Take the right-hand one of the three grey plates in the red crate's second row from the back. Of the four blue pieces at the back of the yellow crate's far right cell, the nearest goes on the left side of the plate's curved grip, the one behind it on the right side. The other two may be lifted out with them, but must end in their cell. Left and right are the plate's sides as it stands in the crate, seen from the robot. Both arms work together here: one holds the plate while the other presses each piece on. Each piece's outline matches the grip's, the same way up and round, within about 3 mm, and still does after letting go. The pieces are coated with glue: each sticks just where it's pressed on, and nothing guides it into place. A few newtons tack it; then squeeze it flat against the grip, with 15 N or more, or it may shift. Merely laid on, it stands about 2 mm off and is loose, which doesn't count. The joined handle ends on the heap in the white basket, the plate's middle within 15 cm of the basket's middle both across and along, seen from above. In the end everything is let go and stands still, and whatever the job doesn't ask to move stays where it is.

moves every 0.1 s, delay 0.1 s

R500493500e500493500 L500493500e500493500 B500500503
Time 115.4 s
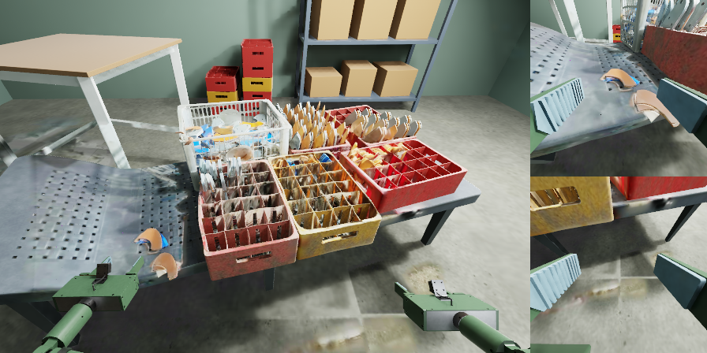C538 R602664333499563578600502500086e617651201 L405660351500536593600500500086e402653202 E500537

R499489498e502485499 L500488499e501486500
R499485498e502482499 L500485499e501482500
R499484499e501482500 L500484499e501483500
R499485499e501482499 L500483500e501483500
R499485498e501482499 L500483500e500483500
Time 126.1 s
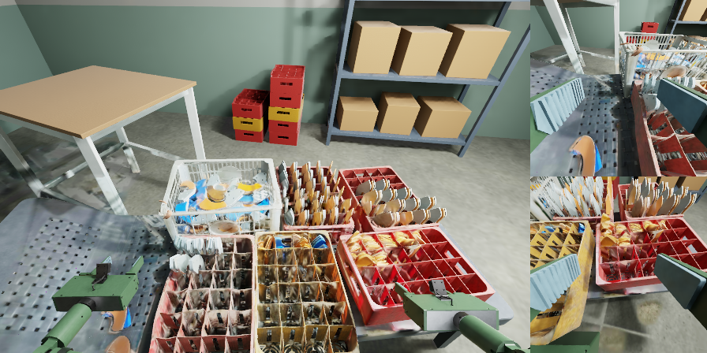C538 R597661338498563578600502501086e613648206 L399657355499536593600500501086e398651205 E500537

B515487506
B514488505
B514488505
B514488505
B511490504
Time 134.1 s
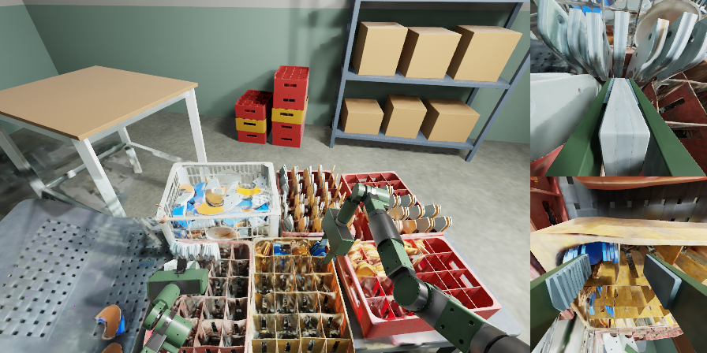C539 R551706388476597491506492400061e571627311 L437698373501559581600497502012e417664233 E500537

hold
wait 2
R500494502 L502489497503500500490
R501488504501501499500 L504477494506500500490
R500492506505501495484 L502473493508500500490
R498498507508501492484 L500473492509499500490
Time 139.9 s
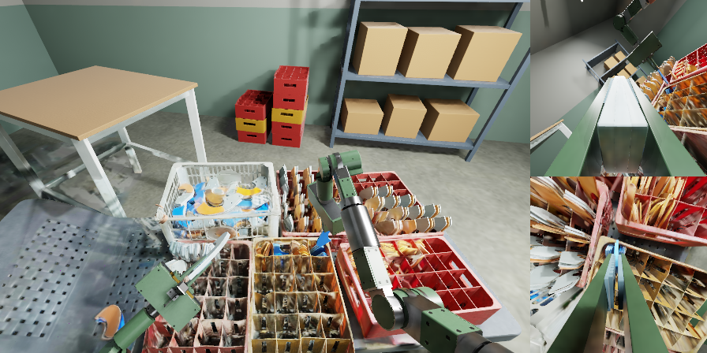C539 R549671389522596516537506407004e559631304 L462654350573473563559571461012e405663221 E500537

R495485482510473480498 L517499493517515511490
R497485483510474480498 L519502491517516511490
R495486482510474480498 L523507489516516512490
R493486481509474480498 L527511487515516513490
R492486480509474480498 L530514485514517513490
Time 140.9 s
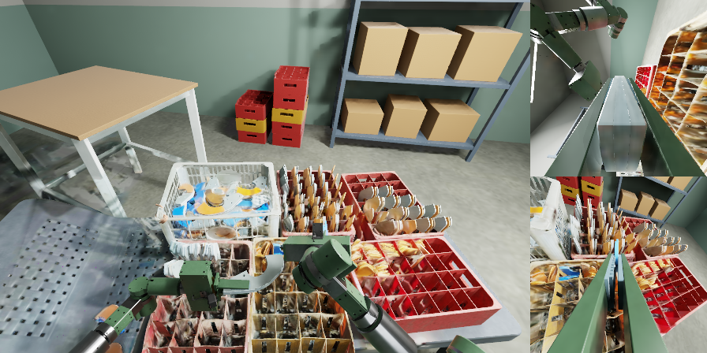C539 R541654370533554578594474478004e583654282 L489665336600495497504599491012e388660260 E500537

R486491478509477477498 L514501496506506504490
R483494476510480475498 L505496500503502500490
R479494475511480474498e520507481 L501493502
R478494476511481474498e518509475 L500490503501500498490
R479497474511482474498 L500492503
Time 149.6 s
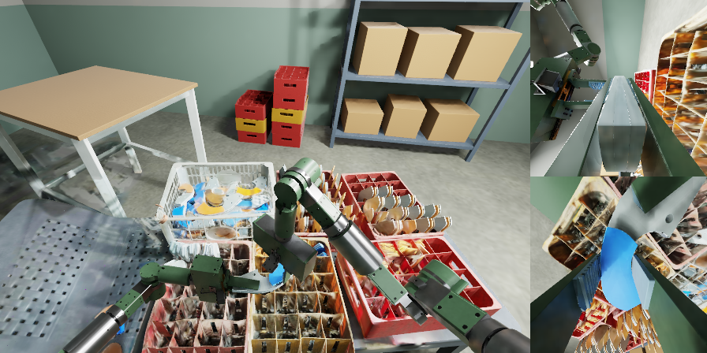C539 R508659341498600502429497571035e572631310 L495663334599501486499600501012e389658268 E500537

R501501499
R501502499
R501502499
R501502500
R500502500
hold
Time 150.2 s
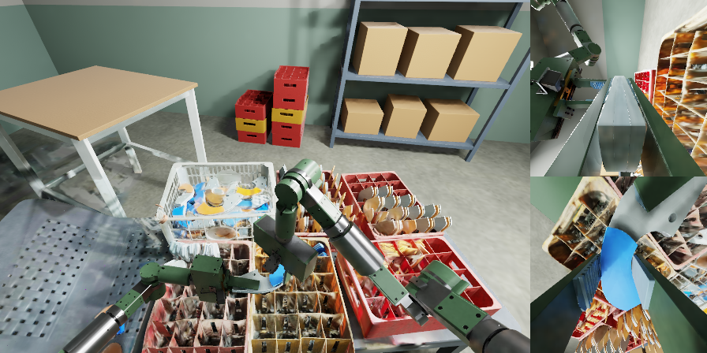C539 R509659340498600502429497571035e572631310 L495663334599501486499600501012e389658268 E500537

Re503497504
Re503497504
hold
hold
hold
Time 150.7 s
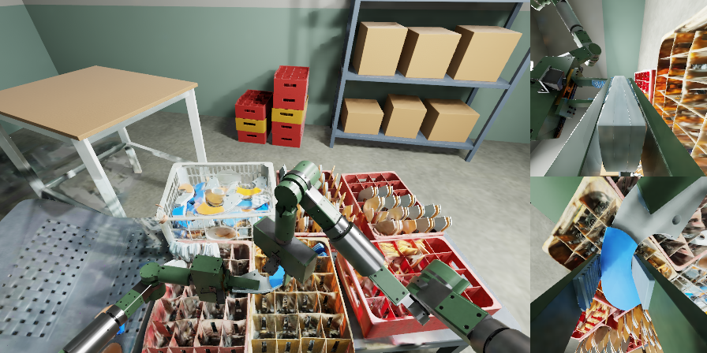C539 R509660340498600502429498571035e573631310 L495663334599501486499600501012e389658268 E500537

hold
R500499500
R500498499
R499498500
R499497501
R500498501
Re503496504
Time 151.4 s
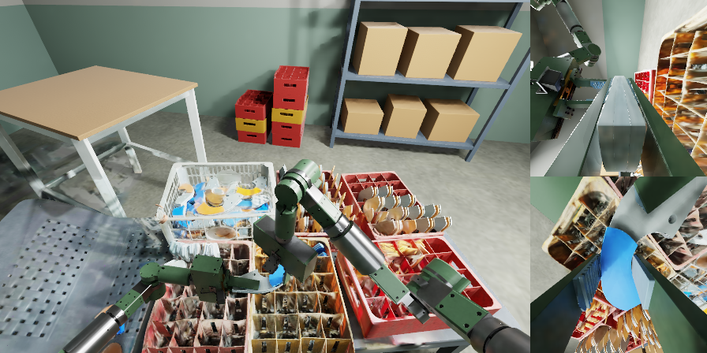C539 R509659340498600502429497571035e573631310 L495663334599501486499600501012e389658268 E500537

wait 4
R500501500
R501501500
R501502500
R501502499
hold
hold
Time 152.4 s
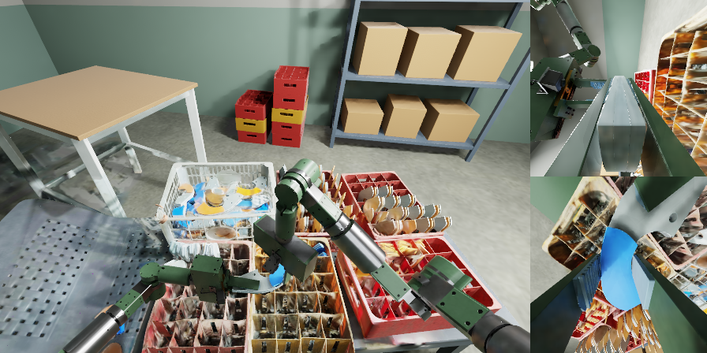C539 R509659340498600502429497571035e574630311 L495663334599501486499600501012e389658268 E500537

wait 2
R500502501
R501503501
R501503500
R501503500
R501503500
R500503500
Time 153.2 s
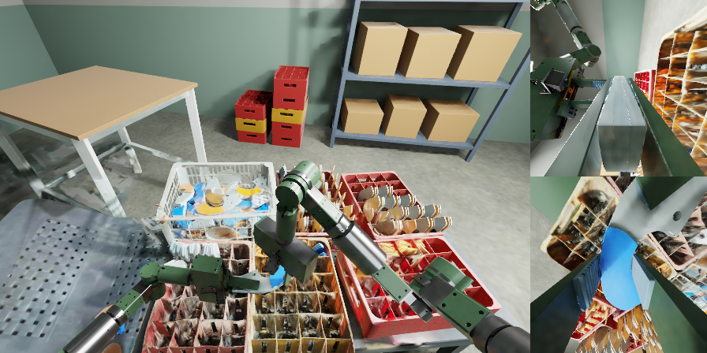C539 R509661341498600502429497571035e575630311 L495663334599501486499600501012e389658268 E500537

R500503500e504497504
R500503500e505497504
R500500500
R500500500
hold
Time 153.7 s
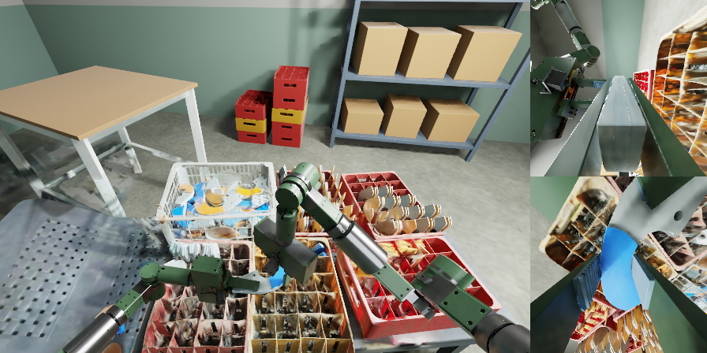C539 R509662341498600502429497571035e576630312 L495663334599502486498600501012e389658268 E500537

hold
R500503500
R501505500
R501504500
R500504500
R500504500
R500504500
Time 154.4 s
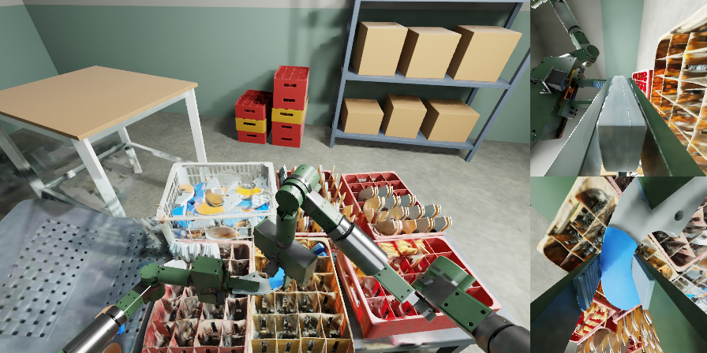C539 R509663341498600502429497571035e576631311 L494664334599503486497600500012e389658268 E500537

R500504500
R501504500
R501503500
hold
hold
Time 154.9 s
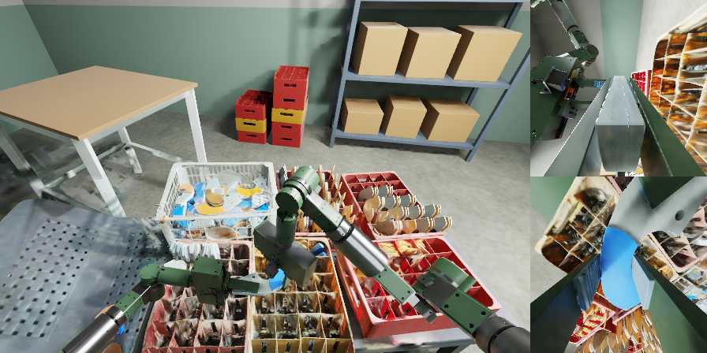C539 R509664341497600502429496570035e577631311 L494665334599504486496600500012e388658268 E500537

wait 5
R499494499 L499502499
R497487498 L499504499499500501490
R498488499 L500502500
R500492500 L500503501
R500494500500500501514 L500504501
R500495500500500501512 L500505500
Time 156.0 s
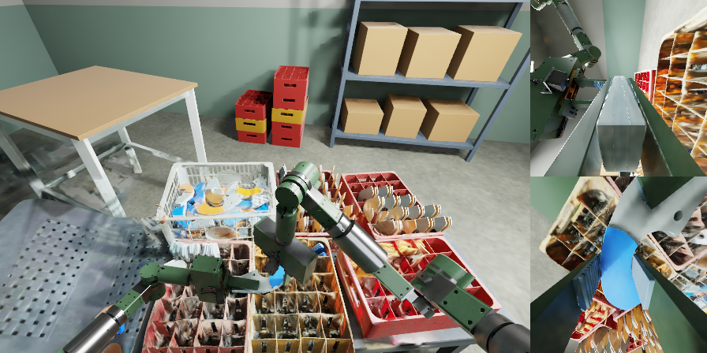C539 R509661340498600502429497571038e576629312 L495663334599501486499600501012e389658269 E500537

R500489500500500500507 L500505500
R500482500 L500505500
R501476500500501500500e499485511 L500503499
R501473501500502500500e499484512
R507483505501512502500
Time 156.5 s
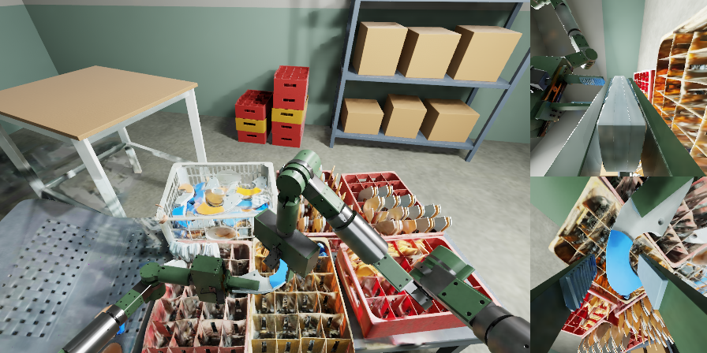C539 R509652340498600502430497572048e575626314 L495663334599502486498600501012e389658269 E500537

R512494508501523503500
R513501510501529504500 L501500500
R513505511501532505500
R514506510500533506500e514513491 L501498503497499500490
R515506510500533506500e515512491 L502497505494498500490
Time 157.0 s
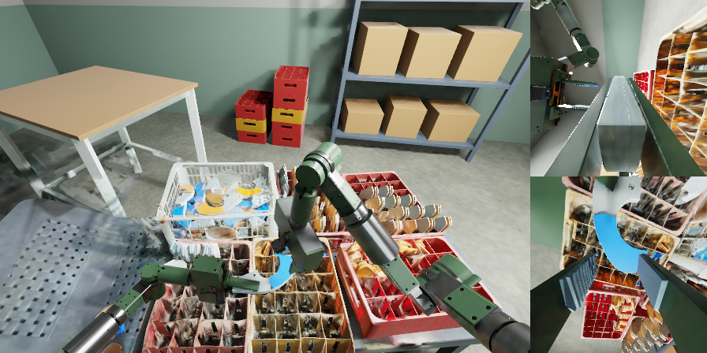C539 R515650345492600506473492596048e577629312 L495663334599502486498600500012e389658269 E500537

R516506510501532505505 L501496509484497501490
R515506510501533505505 L500494513475496502490
R515506510500533505500 L501493516472495503490
R515506510500533505500 L502493517470495503490
R513506509501533505500e508510490 L502493517469495502490
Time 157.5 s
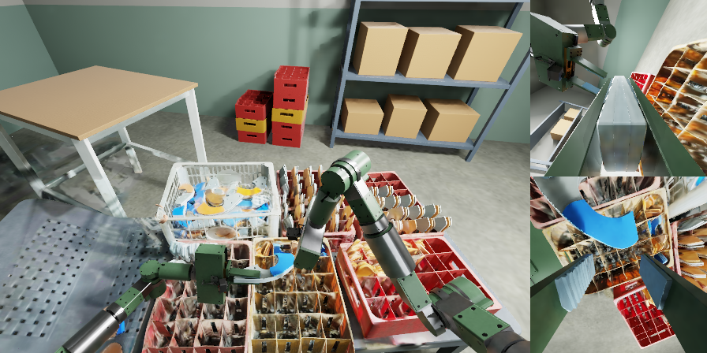C539 R523653350488598514538492592052e582637306 L495661340600501493496591459012e388657270 E500537

R512506509501532505500e508509491 L501493517470494503490
R514506510501532505505 L501494517470494503490e486493510
R515506509500533506505 L502494517470495503490e486491513
R515506509500533506500 L501494517470495503490
R515506510501533505500 L501494518470494503490
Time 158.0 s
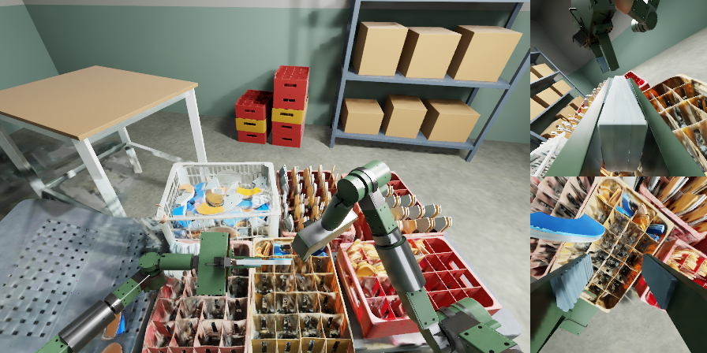C539 R531656356489597522587498550057e583642300 L496657349600505502499551414012e382654275 E500537

R514508510500532504500e496506491 L501496518470495502490
R514510510498532505500e495504492 L501497518470495502490
R513514514495532505500 L503498516469495499490
R511519518492531505500 L503500515469496496490
R510522519490531505500 L503503515469497495490e501492514
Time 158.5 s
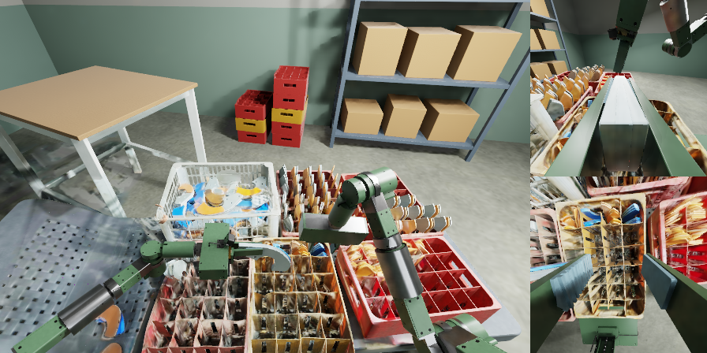C539 R539662363495597523599507488057e579645296 L497656358599510508508493401012e379650283 E500537

R509524518489531506500 L503504514470497495490e500493513
R509524518489531506500 L502505514470496495490
R510524518489531505500 L502505515469496495490
R509524519489531505500 L502504515469497495490
R509524519489531506500 L502504514470497495490
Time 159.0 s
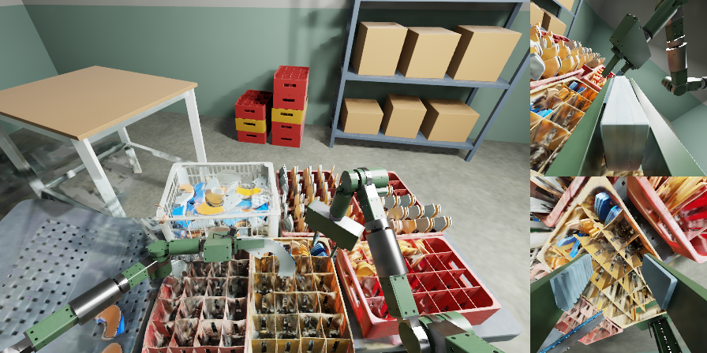C539 R544676373493600505572508431057e573640299 L498658366599505510511436424012e380647289 E500537

R511524519490531506500 L502505514470496495490
R513524520490531505500 L502505515469496495490
R511524519490530506500 L502505515469497495490
R509523518490528506500 L502504514470497495490
R507524512493519504500 L502502512475497495490
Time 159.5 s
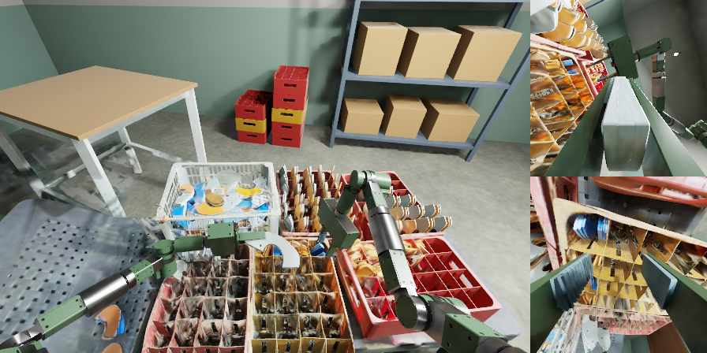C539 R549690383481598492521496402057e572633307 L499660374599503515507403475012e382644294 E500537

R504525508496511502500 L502501510480497496490e496490512
R502523504498505501500 L502495506489499497490e493489512
R500519501 L502490502497501498490
R500511502 L502490502
R501505502 L502492502501500499490
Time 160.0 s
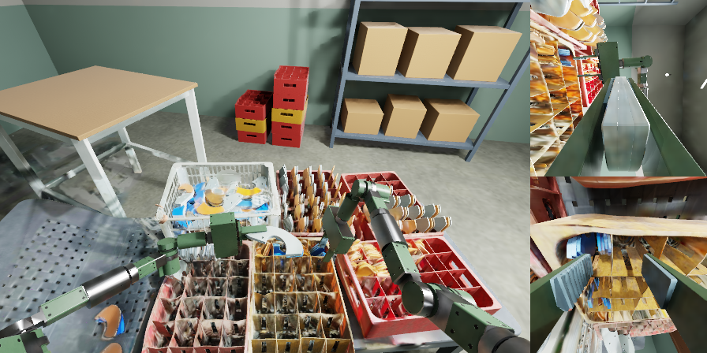C539 R550701386476597490506491401057e576630311 L500659378598501517502400499012e381641298 E500537

R501503502 L502494501
R501502501 L502496500
R500500501 L501498500e497495504
Le497496504
hold
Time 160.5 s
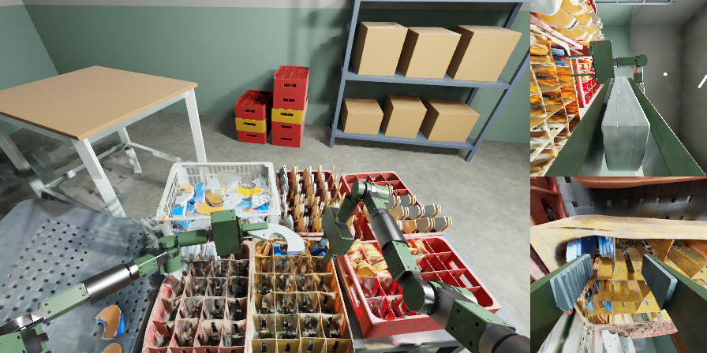C539 R550703387476597490506491401057e576629311 L501656378599500517500400498012e381640299 E500537

hold
hold
hold
hold
R500505501
R500510502
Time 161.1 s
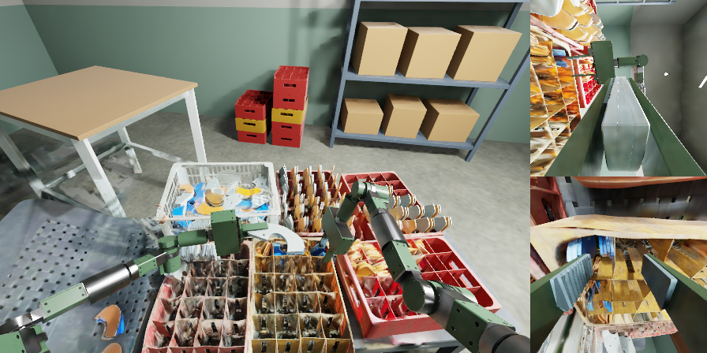C539 R550703387476597490506491401057e576629311 L501656378599500517501400498012e381639299 E500537

R501510502
R502509502
R501505504
R501501506
R499498502
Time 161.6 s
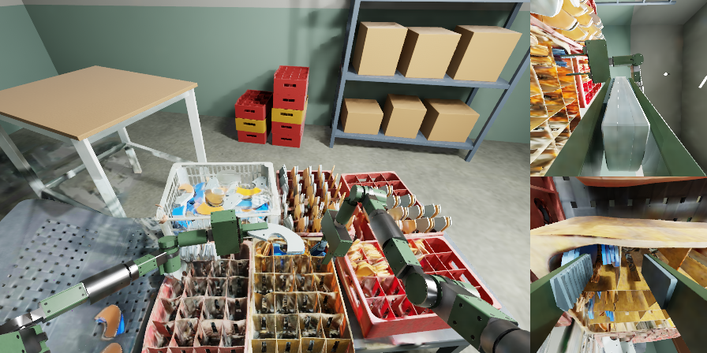C539 R550708389476597489506491401057e578627313 L501656379599500517501400498012e381639299 E500537

R497496497
R498491498
R499486500
R500489507
R501494512
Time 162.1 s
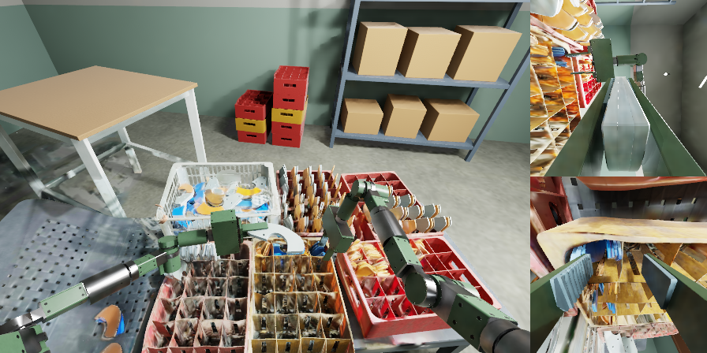C539 R551704389476597490506491401057e577626314 L501656379599500517501400498012e381639299 E500537

R499497505
R498500497500499499500
R498502496
R499501498
hold
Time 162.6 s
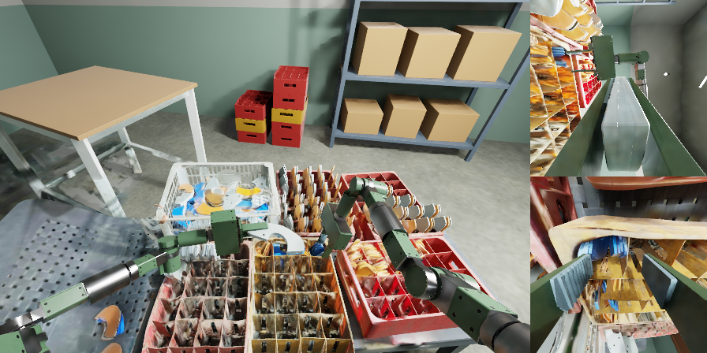C539 R550703391477597490506491401057e577624316 L501656379599500517501400498012e381639299 E500537

hold
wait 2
R501502499
R502503500500501501500
R502503500
R502502500
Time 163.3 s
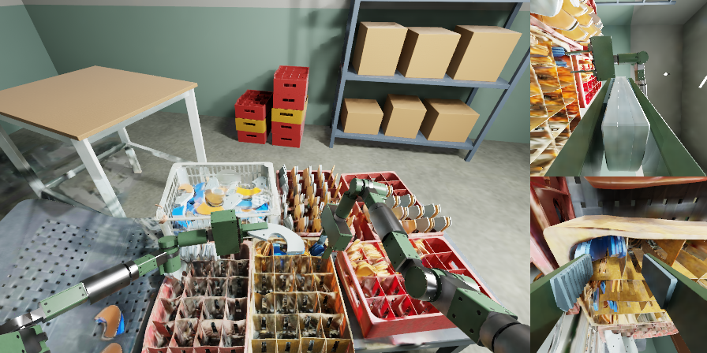C539 R550703391477597490506491401057e577624315 L501656379599500517501400498012e381639299 E500537

R501502499
R500503499
R500504499
R500503499
R500502499
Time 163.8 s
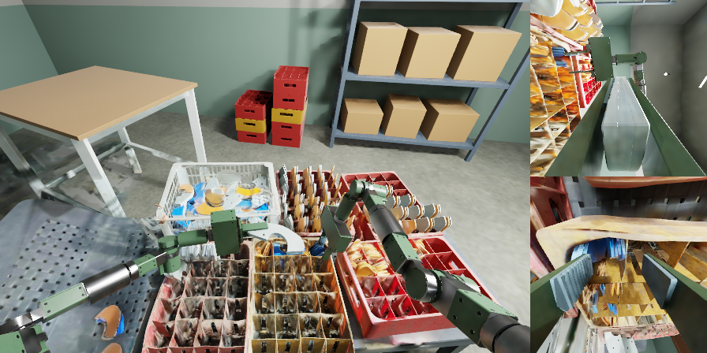C539 R550705390477597490506491401057e578625315 L501656379599500517501400498012e381639299 E500537

R500502500
R500503502
R500501502
R500500500
R500500500
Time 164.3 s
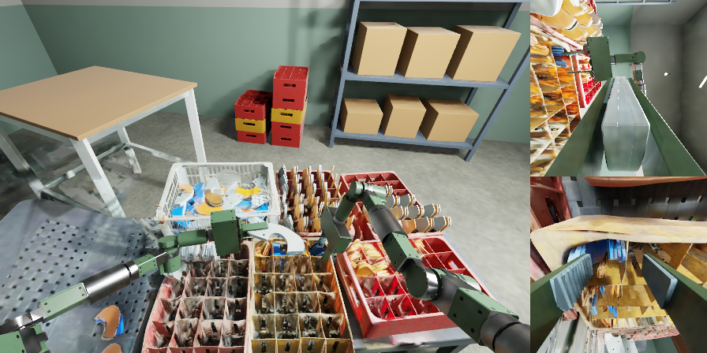C539 R550706390476597490506491401057e578624315 L501656379599500517501400498012e381639299 E500537

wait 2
R498501499
R496502498
R498501496
R500500494499499500500
R500501494
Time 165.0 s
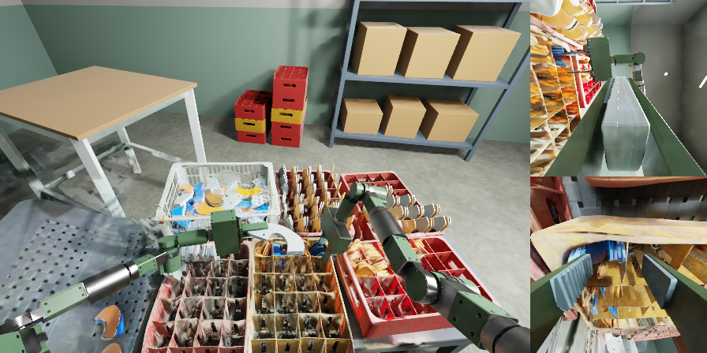C539 R550706390476597491506492401057e578626314 L501656379599500517501400498012e381639299 E500537

R500501495
R500501497
R500501498
hold
hold
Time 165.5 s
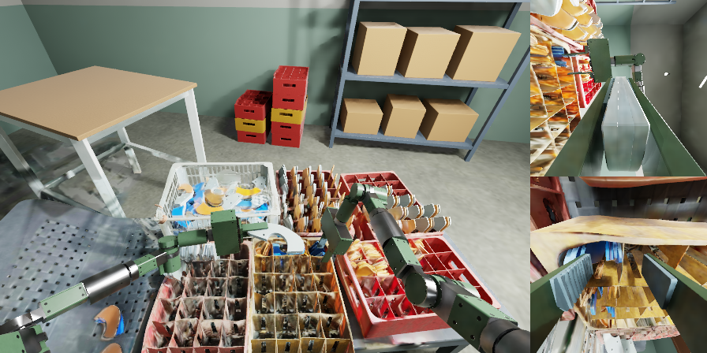C539 R550706389476597491507492401057e577627313 L501656379599500517501400498012e381639299 E500537

R500500499
R500499499
R500500497
R500500496
R500500496
R500500496
R500501497
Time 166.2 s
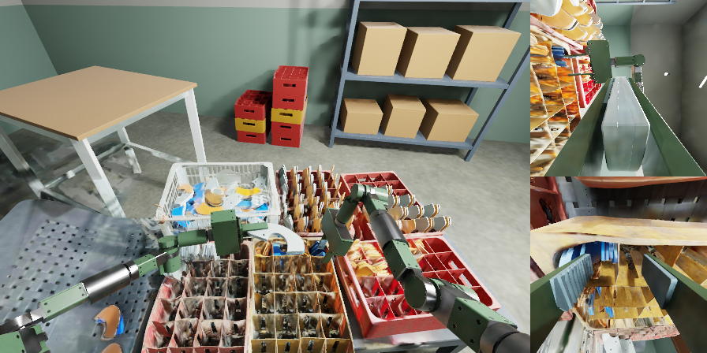C539 R550706388476597490507492401057e577628312 L501656379599500517501400498012e381639299 E500537

hold
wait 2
R500495501501501499500
R500490502
R499493506505501496487
R499496511509501492487
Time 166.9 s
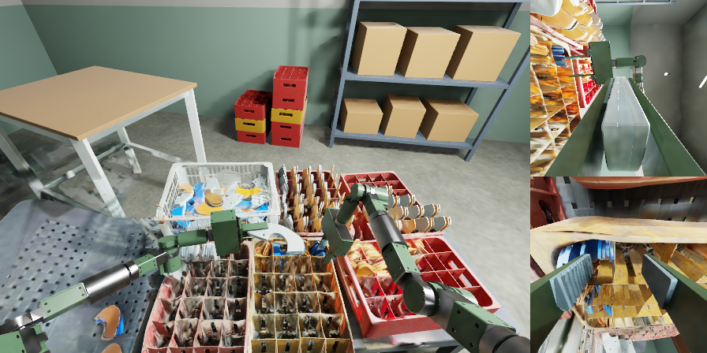C539 R550704388478597492505493400053e576630310 L501656379599500517501400498012e381639299 E500537

R497498510510501490476
R497500510511501490480
R497500510511501490477
R497500509510501491482
R499502508506500495494
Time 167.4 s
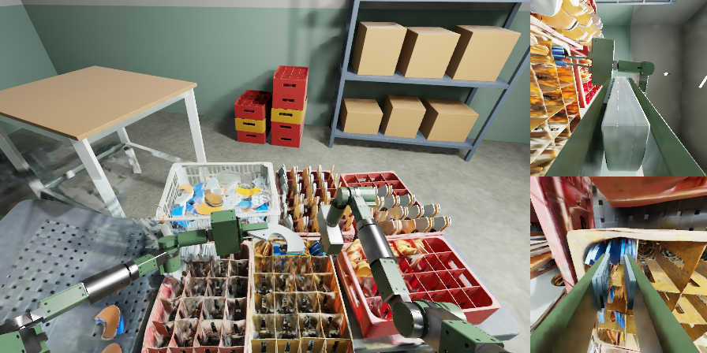C539 R550704394496599512503512401013e570635304 L501656379599500517501400498012e381639299 E500537

R503504505
R502503504
R500502503
hold
hold
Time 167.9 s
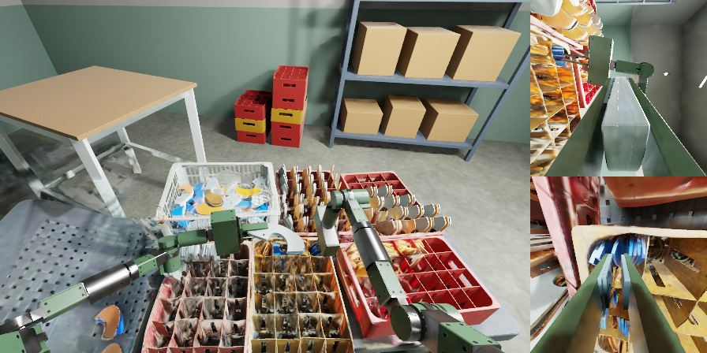C539 R549705395499599515505515401010e568636303 L501656379599500517501400498012e381639299 E500537

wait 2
R501501501501501500500
R501503502502501500500
R501503502503500500500
R501502501
R501502499
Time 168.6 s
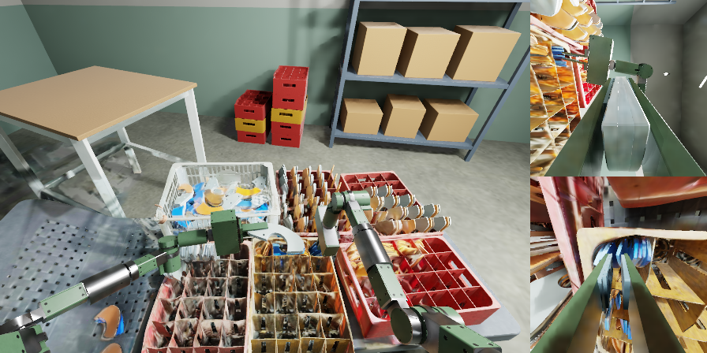C539 R549706397499598518503518402010e569637302 L501656379599500517501400498012e381639299 E500537

R501503499
R501504499499499500500
R501502499
R501502500
R501503500
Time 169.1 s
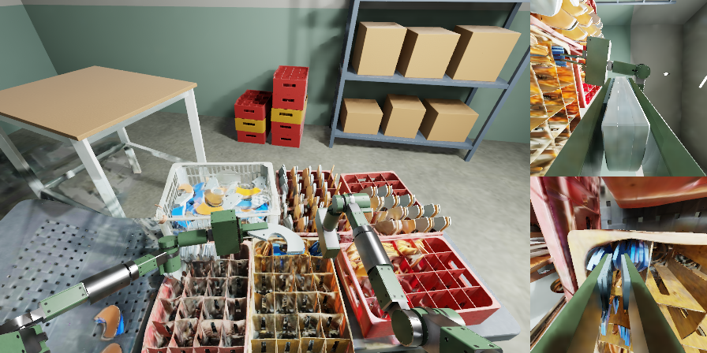C539 R550708396499598518504518402010e569637301 L501656379599500517501400498012e381639299 E500537

R501503500
R501503500
R501503500
R501503501
R501502500
